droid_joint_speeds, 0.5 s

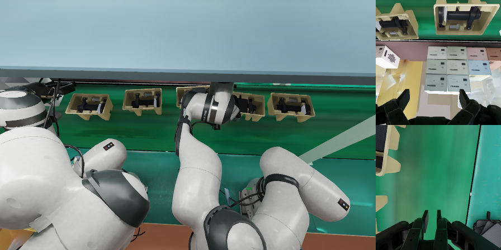R joints -42 -73 84 -151 75 103 71, 310 -100 127, 0 -2 -100, -100 -9 0, 20. L joints 49 -57 0 -169 -65 135 -92, 344 536 384, 84 -2 -55, 1 100 -2, 89. Camera -107 -3 919, 46 4 -89, 5 -100 -2

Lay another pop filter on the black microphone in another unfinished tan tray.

[0.71, 0.03, 0.00, -0.26, 0.04, 0.11, -1.10, 0.78, 0.00, 0.00, 0.00, 0.00, 0.00, 0.00, 0.00, 0.01]
